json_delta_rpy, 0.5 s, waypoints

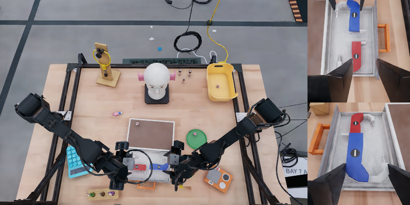R -174 -57 56, 5 71 -70, 100 -8 -1, 64. L -202 95 120, -3 -46 -89, -100 6 0, 35. Camera -308 -17 1031, 40 2 -91, 1 -100 -1

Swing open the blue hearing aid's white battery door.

{"right": {"position": {"x": 66.6, "y": 11.9, "z": 46.2}, "rotation": {"roll": -1.3, "pitch": 0.0, "yaw": -0.2}, "grip": 0.29}, "left": {"position": {"x": -0.1, "y": -0.2, "z": 0.0}, "rotation": {"roll": -0.1, "pitch": 0.0, "yaw": 0.1}, "grip": 0.45}}
